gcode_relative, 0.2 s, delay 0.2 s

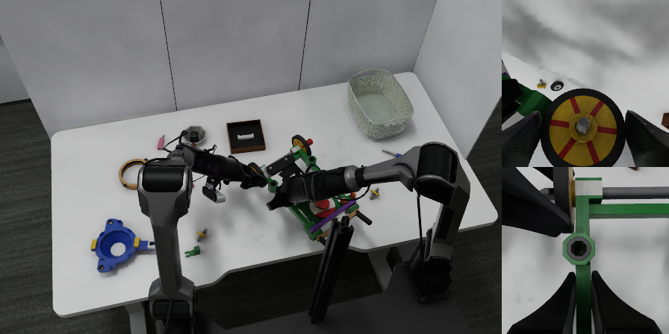R 257 -1 105, 50 20 -84, 41 -91 2, 12. L 327 57 102, 1 -78 -62, 82 36 -44, 73. Camera -433 230 1231, 57 -12 -81, -21 -98 0

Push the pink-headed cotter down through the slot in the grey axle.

T1 G91 G1 X0.0 Y0.0 Z0.0 A0.0 B0.0 C0.0 S0.0
T2 G91 G1 X-0.4 Y8.4 Z7.0 A0.1 B-0.2 C0.0 S92.2
